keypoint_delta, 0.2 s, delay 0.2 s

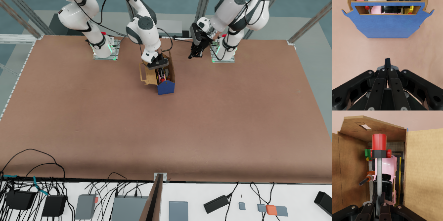R -33 766 565, 17 99 2, -97 17 -16, 8. L 160 671 587, -42 91 -7, -17 -1 99, 0. Camera 932, 1 95 32, 100 -1 0

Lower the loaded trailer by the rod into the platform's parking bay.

R505524496492502499508500502 L500500500500500500500500500
